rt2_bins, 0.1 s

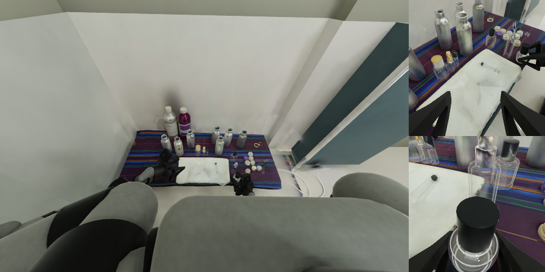R 413 -135 24, 89 32 -31, 33 -94 -1, 44. L 387 175 212, 57 -72 -40, -79 -62 0, 52. Base. Camera 63 65 763, 68 -1 -73, 1 -100 2

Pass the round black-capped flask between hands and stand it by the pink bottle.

0 129 128 127 128 128 128 169 130 129 130 128 127 128 104 128 128 128
